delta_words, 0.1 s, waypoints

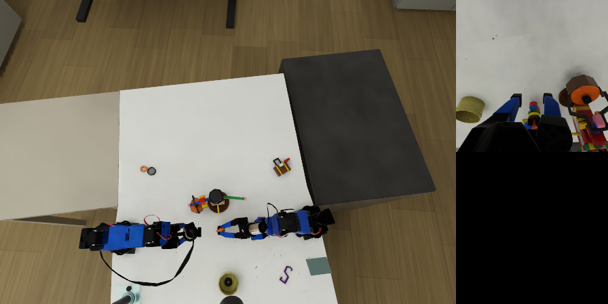R -30 830 10, -99 7 -9, -9 3 100, 9. L -150 800 13, 37 93 1, -2 -1 100, 31. Camera 894, -1 94 33, 100 1 0

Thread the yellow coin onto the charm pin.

R left 1 up 1 tipaway 0 close 9 L right 0 tipright 1
